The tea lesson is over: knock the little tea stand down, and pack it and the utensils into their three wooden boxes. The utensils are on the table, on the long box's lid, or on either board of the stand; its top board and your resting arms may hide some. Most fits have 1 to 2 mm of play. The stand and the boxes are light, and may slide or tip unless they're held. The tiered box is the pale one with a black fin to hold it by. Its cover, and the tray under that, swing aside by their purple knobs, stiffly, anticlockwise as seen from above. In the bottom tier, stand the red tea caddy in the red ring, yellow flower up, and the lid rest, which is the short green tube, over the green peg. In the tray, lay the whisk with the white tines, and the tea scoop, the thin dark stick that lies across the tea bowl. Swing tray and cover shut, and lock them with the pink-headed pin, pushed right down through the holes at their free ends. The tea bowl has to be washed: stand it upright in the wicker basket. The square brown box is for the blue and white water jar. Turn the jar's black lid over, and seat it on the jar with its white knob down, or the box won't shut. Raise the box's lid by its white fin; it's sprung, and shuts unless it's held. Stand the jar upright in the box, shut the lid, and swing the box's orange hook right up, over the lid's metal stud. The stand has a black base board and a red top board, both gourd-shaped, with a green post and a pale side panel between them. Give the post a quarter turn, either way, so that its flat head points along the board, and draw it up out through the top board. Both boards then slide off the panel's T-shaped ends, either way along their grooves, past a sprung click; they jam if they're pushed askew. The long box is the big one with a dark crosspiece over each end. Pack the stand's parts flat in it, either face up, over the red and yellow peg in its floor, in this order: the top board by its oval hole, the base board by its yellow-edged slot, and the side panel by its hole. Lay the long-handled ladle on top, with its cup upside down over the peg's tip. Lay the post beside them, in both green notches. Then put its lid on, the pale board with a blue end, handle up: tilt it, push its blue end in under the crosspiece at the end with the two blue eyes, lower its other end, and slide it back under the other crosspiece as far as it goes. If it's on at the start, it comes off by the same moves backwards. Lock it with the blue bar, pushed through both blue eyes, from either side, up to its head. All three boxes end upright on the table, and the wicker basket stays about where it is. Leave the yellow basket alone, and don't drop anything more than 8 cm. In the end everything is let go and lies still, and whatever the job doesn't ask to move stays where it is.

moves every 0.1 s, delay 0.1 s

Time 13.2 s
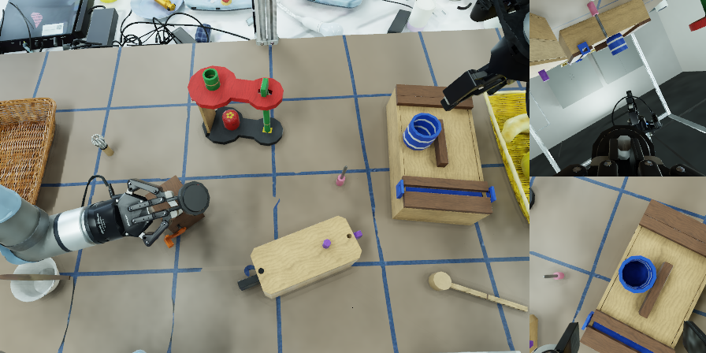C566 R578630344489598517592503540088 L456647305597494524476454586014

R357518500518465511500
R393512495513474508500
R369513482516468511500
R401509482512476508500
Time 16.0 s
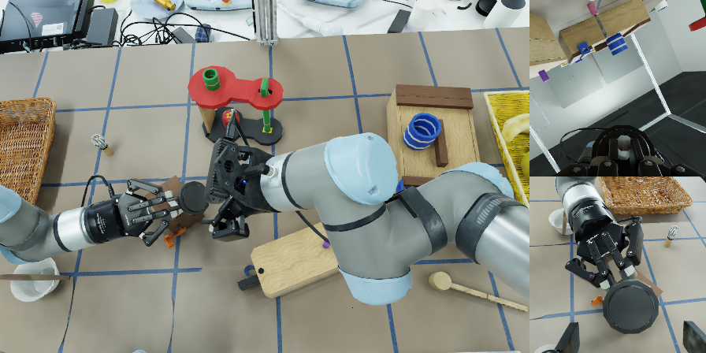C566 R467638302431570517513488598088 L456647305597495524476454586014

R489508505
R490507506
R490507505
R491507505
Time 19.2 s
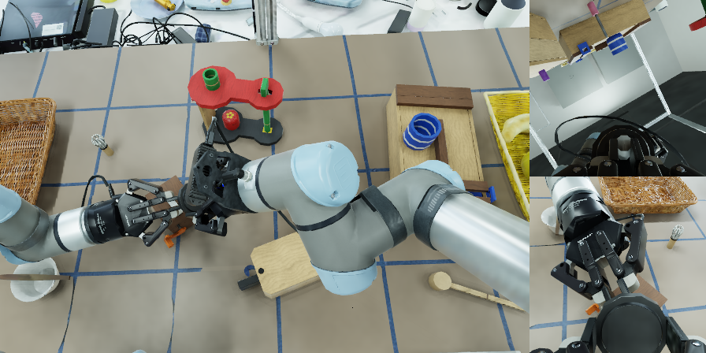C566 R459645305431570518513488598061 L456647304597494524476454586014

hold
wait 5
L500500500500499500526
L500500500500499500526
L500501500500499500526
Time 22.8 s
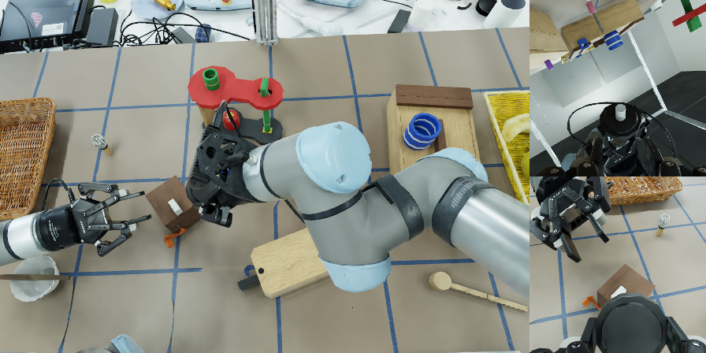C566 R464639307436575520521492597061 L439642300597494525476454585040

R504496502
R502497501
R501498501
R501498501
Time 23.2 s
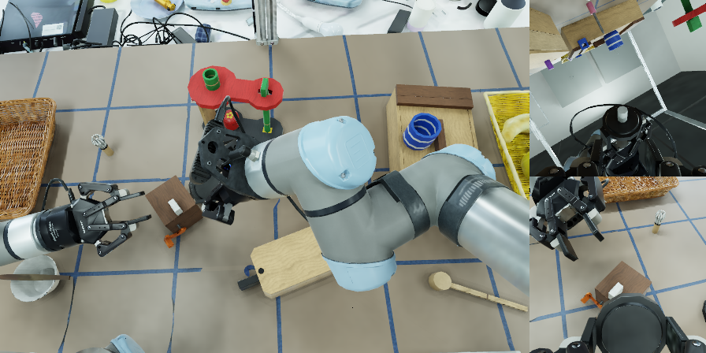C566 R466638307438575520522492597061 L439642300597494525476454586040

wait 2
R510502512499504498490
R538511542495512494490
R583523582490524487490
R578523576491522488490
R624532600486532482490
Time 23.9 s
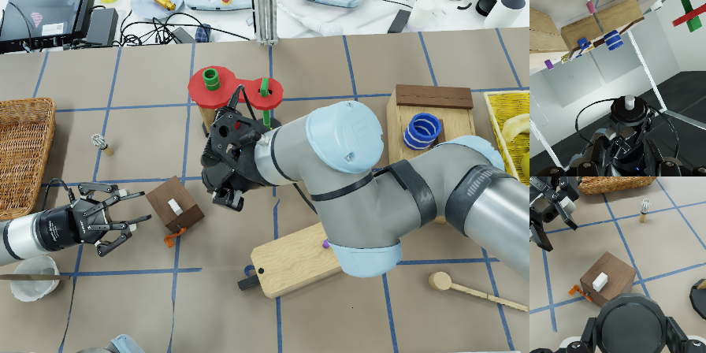C566 R473640316443579523531494595061 L439642300597494525476454586040

R601525575489525486490
R649532588483535481490
R619525565486527485490
R592518546489521489490
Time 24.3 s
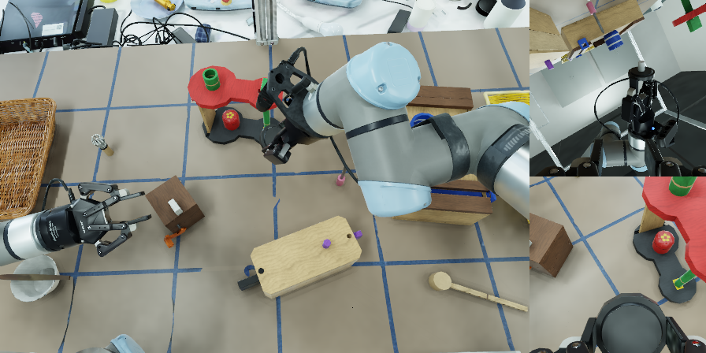C566 R501647337461588526552498585061 L439642300597494525476454586040

R631522549485527485490
R604516535488521489490
R653521537482530484490
R622516526485524488490
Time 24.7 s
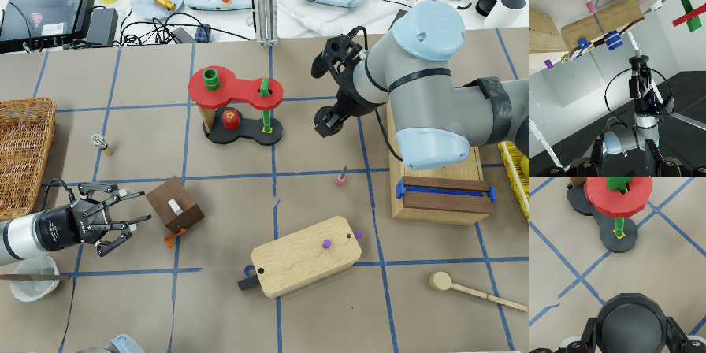C566 R528652350476594522569500573061 L439642300597494525476454586040

R650516519481529486490
R614511510486522489490
R621510503485523489490
R602507498487519491490
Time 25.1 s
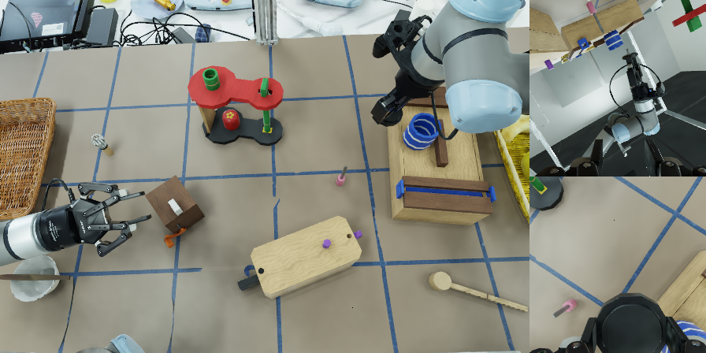C566 R560655356491599513583500556061 L439642300597494525476454586040

R575505497490513494490
R549503497493509496490
R527502498496505498490
R513501499498502499490
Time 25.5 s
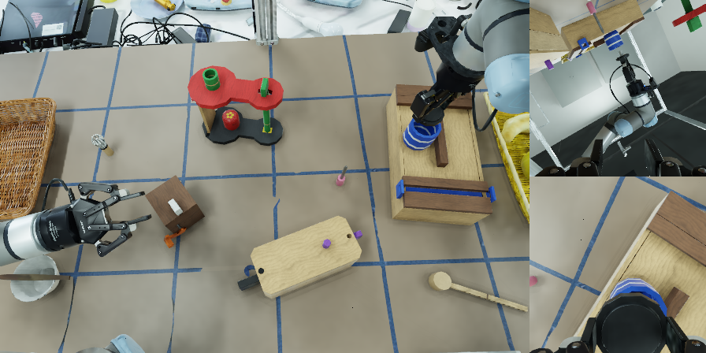C566 R580657355498600505589500545061 L439642300597494525476454586040

R506501500
R503501500
R502501500
hold
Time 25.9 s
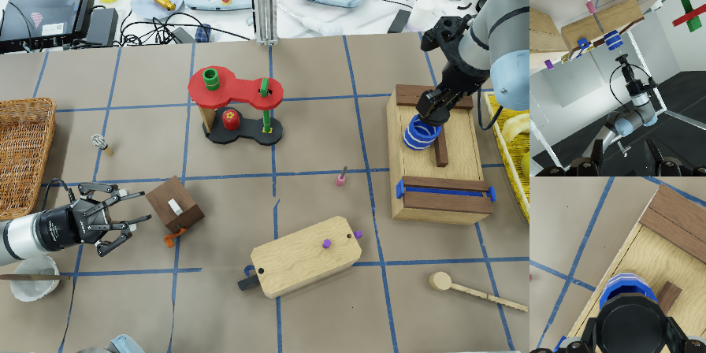C566 R582657355499600504590500544061 L439642300597494525476454586040

hold
R501505500
R501509500499501500490
R500512500
R500511500
R500511500
R500511500
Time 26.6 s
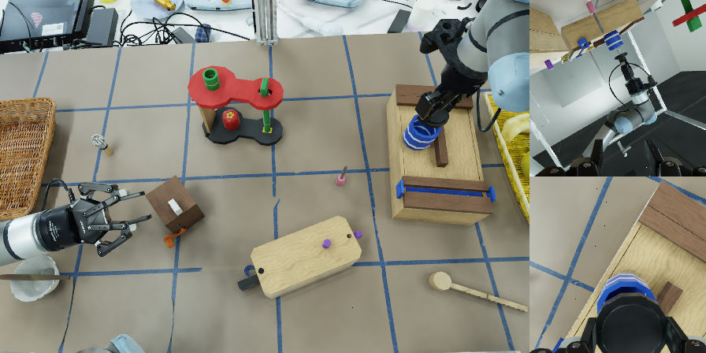C566 R583659355499600503590500544061 L439642300597494525476454586040

R500511499
R500511499
R500511499
R500510499
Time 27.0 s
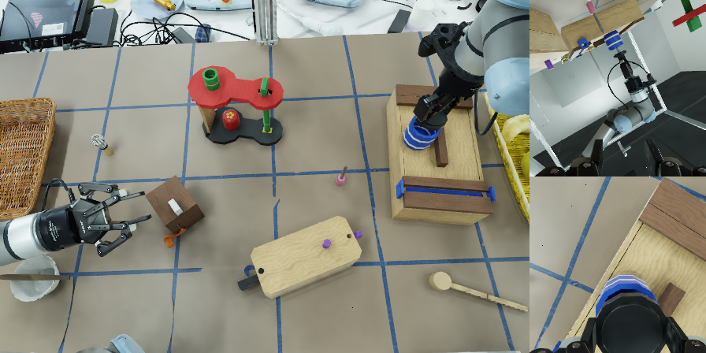C566 R583661355499600503590500544061 L439642300597494525476454586040

R500509500
R500509500
R500508500
R500507500
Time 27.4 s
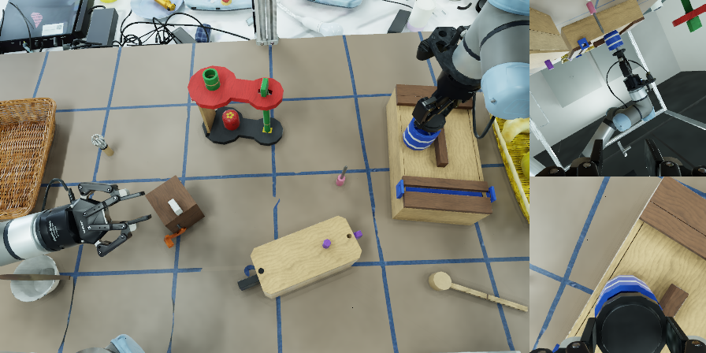C566 R583663355499600503590500544061 L439642300597494525476454586040

R500507499
R500506499
R500506499
R500505499
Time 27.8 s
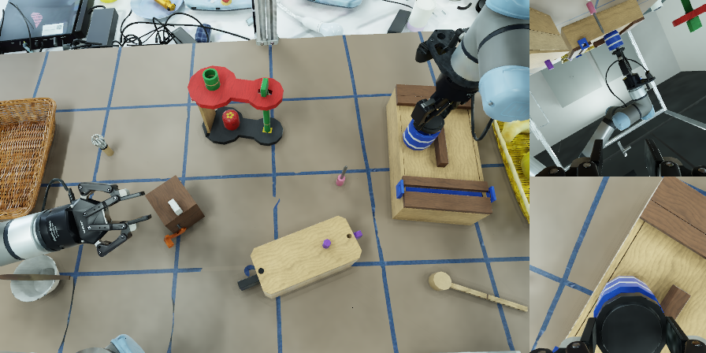C566 R583665355499600503590500544061 L439642300597494525476454586040

R499505500
R499505500
R499505500
R499505499
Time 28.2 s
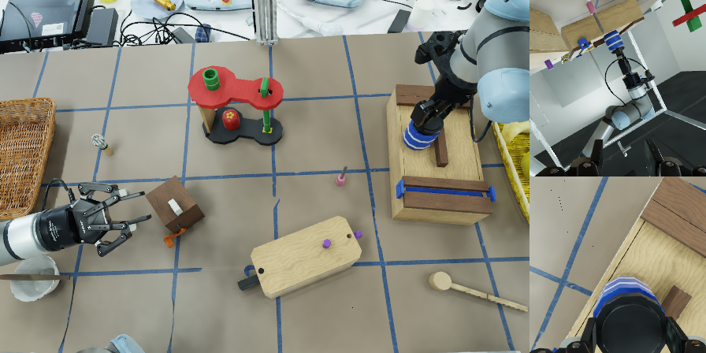C566 R583666355499600503590500543061 L439642300597494525476454586040

R500505499
R500506499
R500505499
R500504500
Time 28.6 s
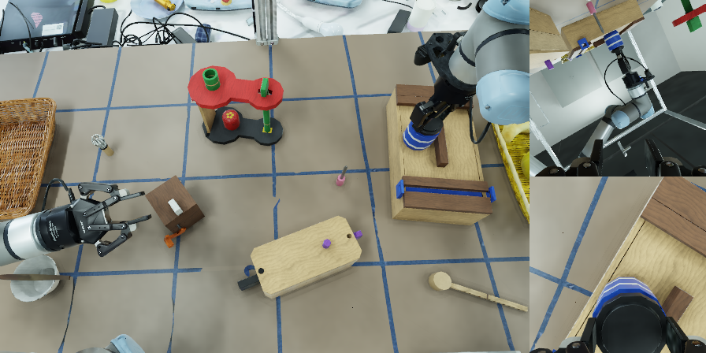C566 R583667355499600503590500543061 L439642300597494525476454586040

R499503500
R499502500
hold
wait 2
R500501499499500500524
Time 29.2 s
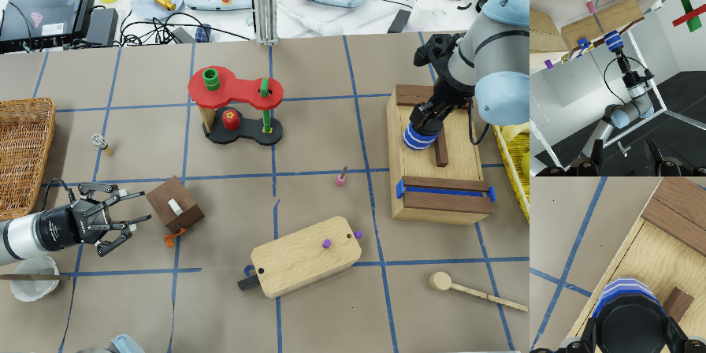C566 R583667355499600503590500543061 L439642300597494525476454586040

R500501499499500500524
R500501499499500500524
R500501499499500500524
R500500500500500500519
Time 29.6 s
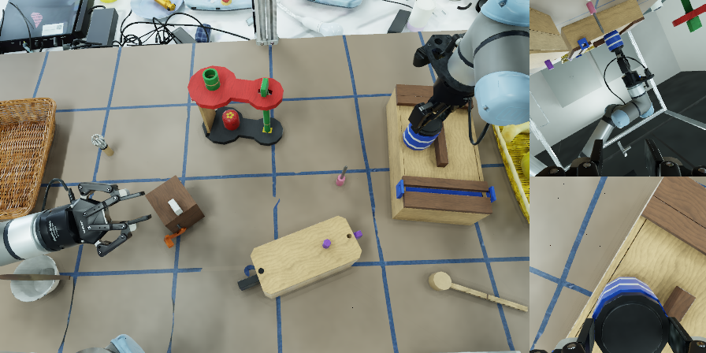C566 R583668355499600502590500543074 L439642300597494525476454586040

hold
R500489501
R500479500
R500479500
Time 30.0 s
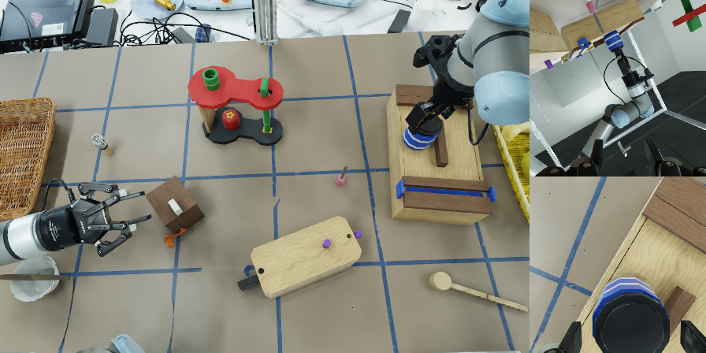C566 R583667355499600502590500543084 L439642300597494525476454586040

R500482500
R500488500
R500493501
R500496501
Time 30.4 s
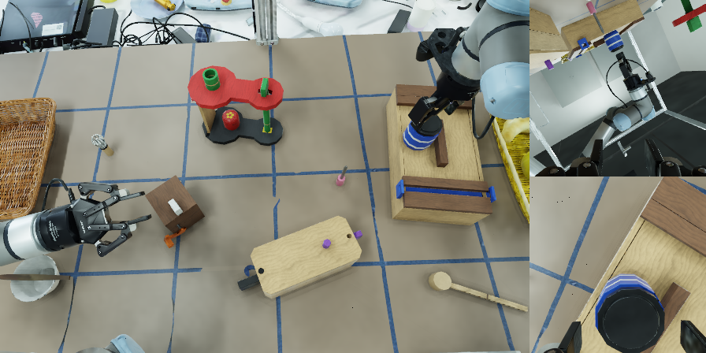C566 R583663355499600502590500543084 L439642300597494525476454586040

hold
hold
hold
hold
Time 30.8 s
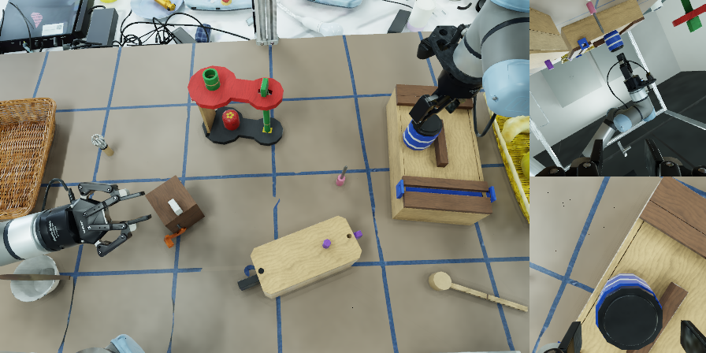C566 R583662355499600502590500543084 L439642300597494525476454586040

hold
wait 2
R500502499
R500502499
hold
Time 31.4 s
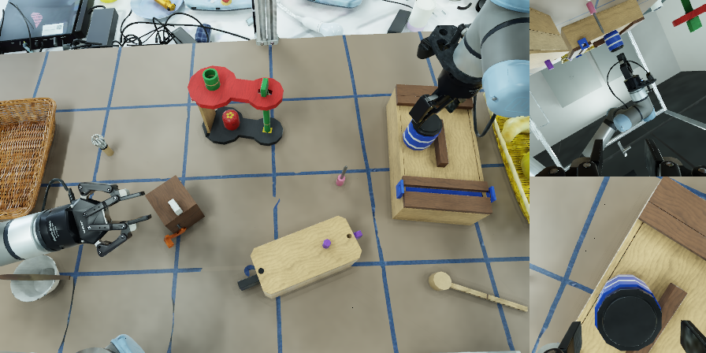C566 R583662355499600503590500543084 L439642300597494525476454586040

hold
hold
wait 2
L505477504502501508495
L510455508503502516495
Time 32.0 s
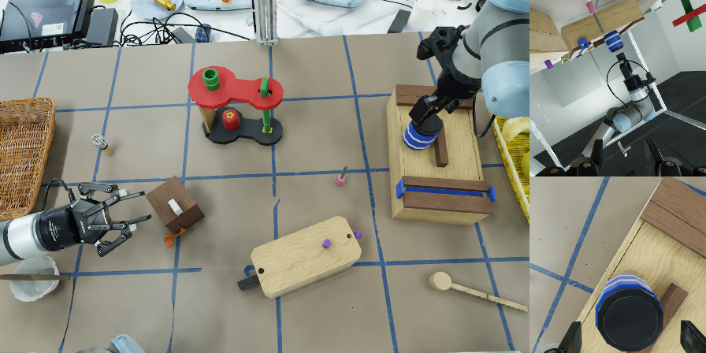C566 R583663355499600502590500543084 L439641300597495525476454586040

L515433511505502524495
L519419513506503529490
L516434510505502524500
L517429511505502525500
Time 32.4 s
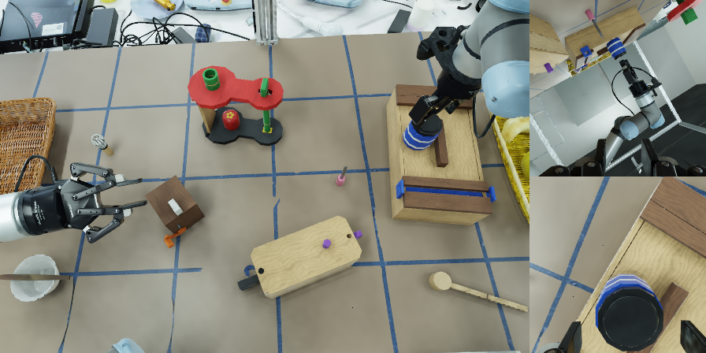C566 R583663355499600502590500543084 L442629303597510522486448584034

L518426511505502526500
L514441509504502520504
L511457506503501515505
L507474503502500508505
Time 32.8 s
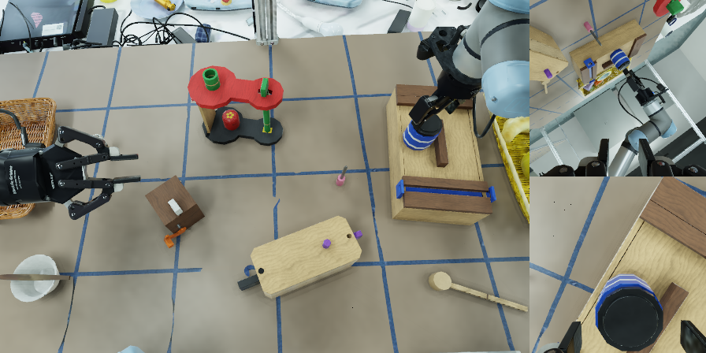C566 R583663355499600502590500543084 L446613306593529521498444583029

L503487501501500504505
L502494501
L501497500
hold
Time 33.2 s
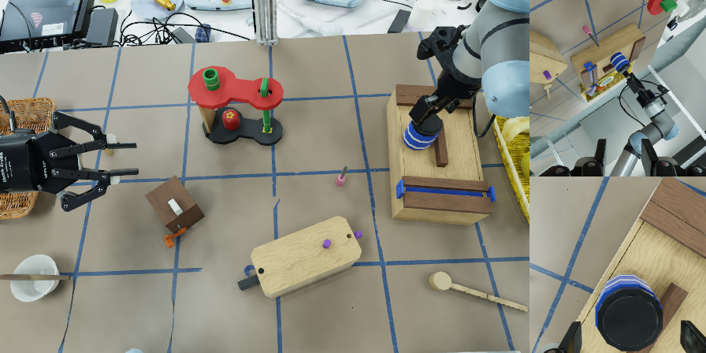C566 R583663355499600502590500543084 L447608306592533522501443582034

L501501499500501501500
L503507496500503503500
L507516491499507506500
L510528484498511509500
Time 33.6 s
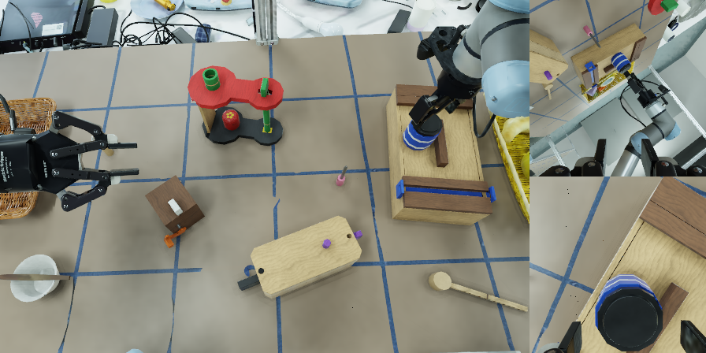C566 R583663355499600502590500543084 L448608306592534521503443582034

L514541477496515513500
L515553472495519517500
L514564468494522522500
L511573466495524527500
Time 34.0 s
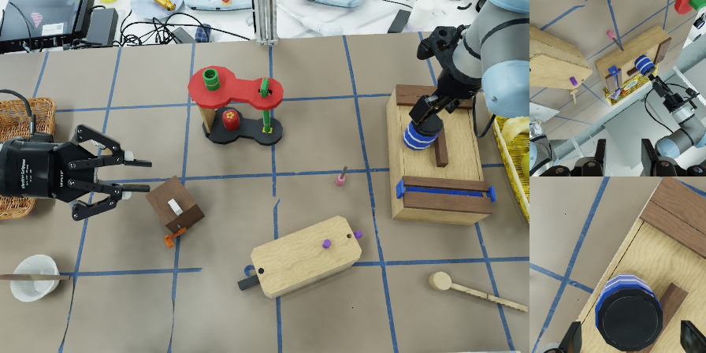C566 R583663355499600502590500543084 L451617301590543509518446582034

L506580466495525531500
L500586468497525535500
L494588473499524539500
L488588480502522542500
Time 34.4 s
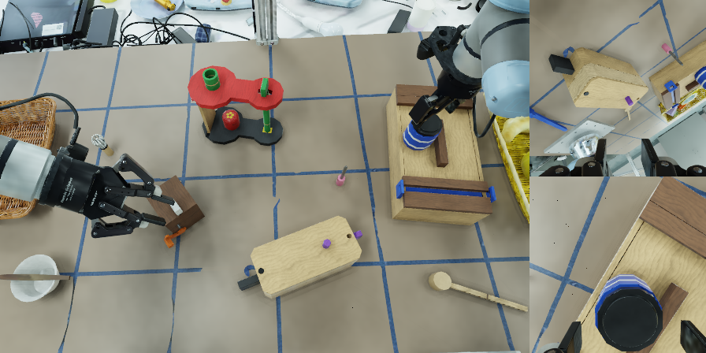C566 R583663355499600502590500543084 L453635293576564489547458578034

L483585489505520544500
L479579499509517546500
L477571509513514546500
L477560518517511545500
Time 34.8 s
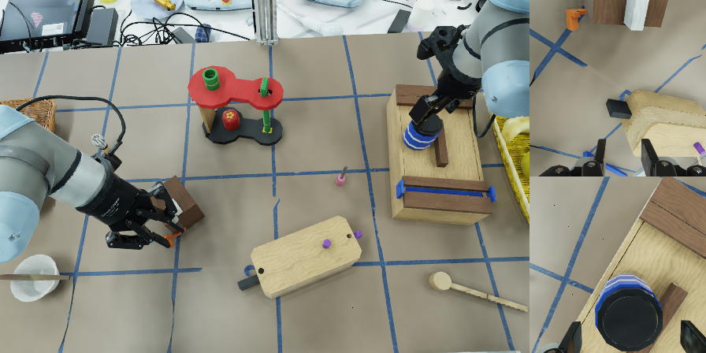C566 R583663355499600502590500543084 L449656289545587480572478566034

L479549525521508543500
L483536530524505540500
L487524533527503536500
L492513534529500532500
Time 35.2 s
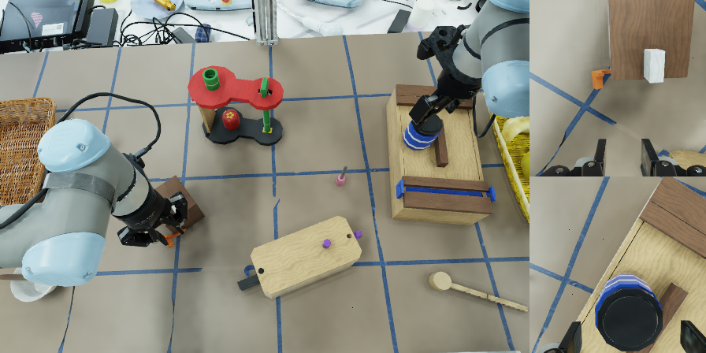C566 R583663355499600502590500543084 L444669294509599492582497557034

L496503532530499528500
L500496529530497524500
L503490525529497520500
L505487521526497516500
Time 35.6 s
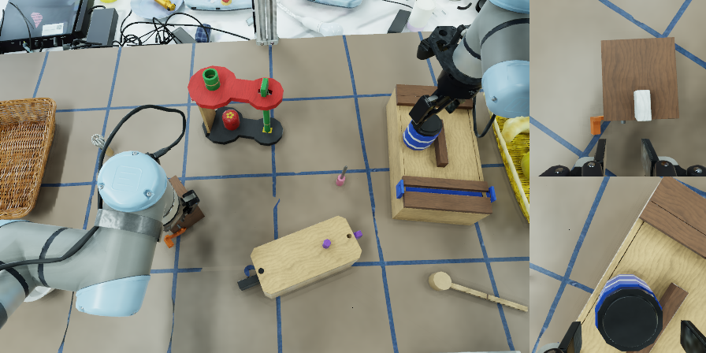C566 R583663355499600502590500543084 L442671302484597516582504558034

L505486516523497512500
L505487511519497509500
L504490507514498506500
L503493504509498503500
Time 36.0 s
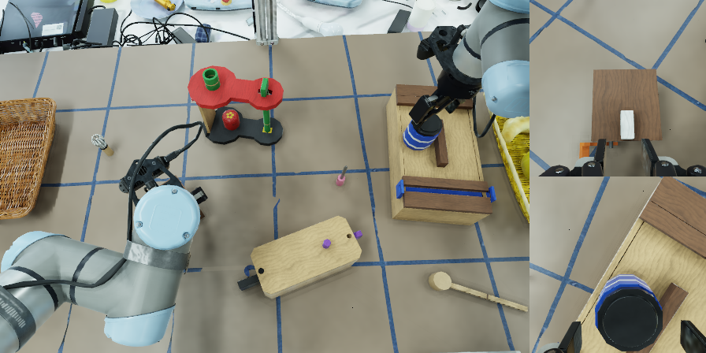C566 R583663355499600502590500543084 L444668306472590535580501560034

L501496502505499502500
L501498501
hold
hold
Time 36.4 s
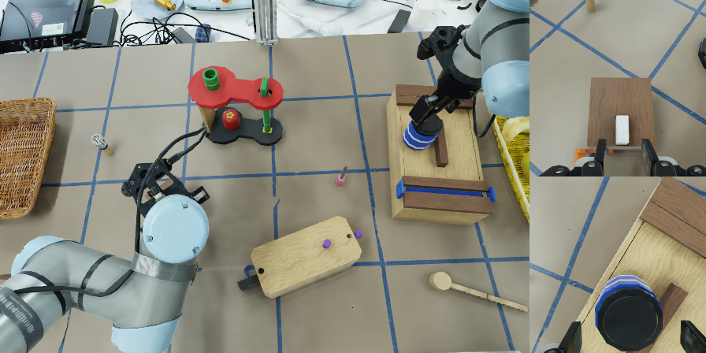C566 R583663355499600502590500543084 L444667307470587539579500561034

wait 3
R500505500499501500500 L497506502
R500509500 L495511504
R500514500498502499500 L492516506
R500515501 L492515506
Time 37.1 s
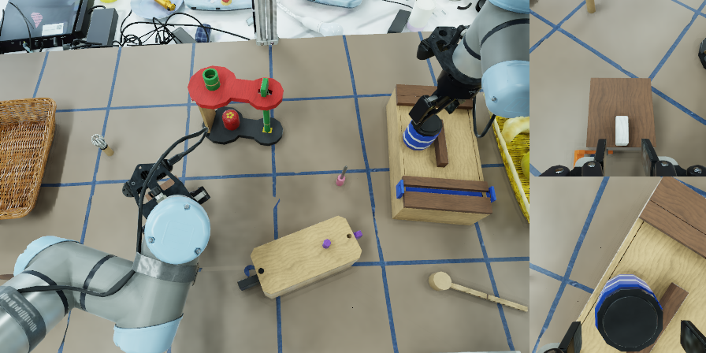C566 R583663355499600502590500543084 L444668308470587540579500561034

R499517500 L492517507
R499517500 L493518507
R499516500 L493517507
R500517500 L493518507
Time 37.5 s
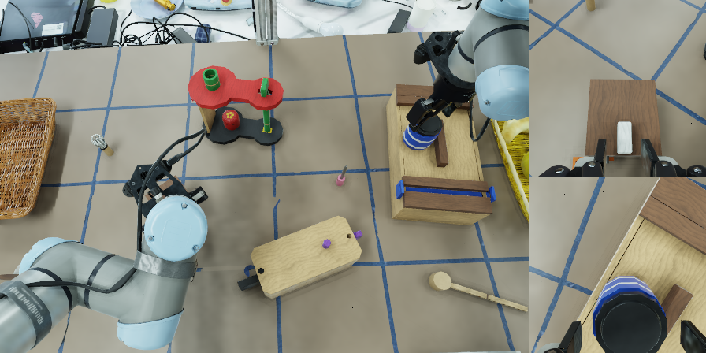C566 R583667355499600501591500542084 L442672309470587540579500561034

R500518500 L493519508
R500517500 L494518507
R500513500 L495513506
R500509500 L497509504
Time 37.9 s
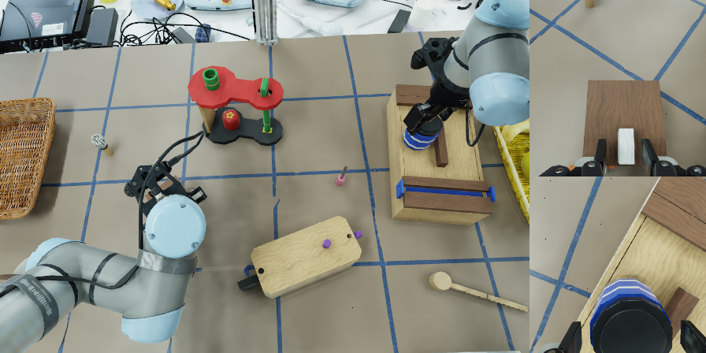C566 R583670355500600501591500542084 L441676311470587540579500561034

R500505500499500500460 L498504502500500500466
R500502500499500500460 L499501500500500500466
R500501500500500500460 L499500499500500500466
hold
